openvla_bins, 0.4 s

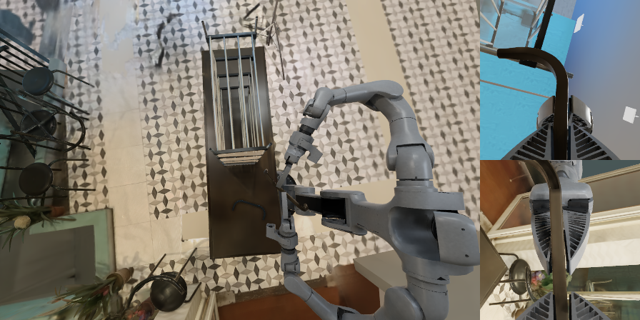R 175 106 750, -37 89 26, -29 16 -94, 13. L 196 153 753, -10 -99 -11, -26 13 -96, 14. Camera 1399, 0 -14 -99

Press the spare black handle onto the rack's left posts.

129 129 128 128 128 127 82 130 128 129 127 128 129 0
